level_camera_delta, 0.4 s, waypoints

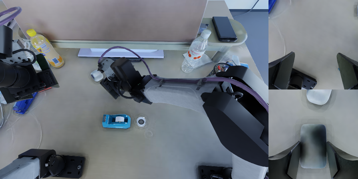R -118 517 286, -67 59 45, 56 1 83, 52. L -327 369 199, -23 86 45, 90 1 44, 87. Camera 554, -3 89 46, 100 3 0

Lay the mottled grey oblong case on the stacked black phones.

R494474505504500504488 L500500500
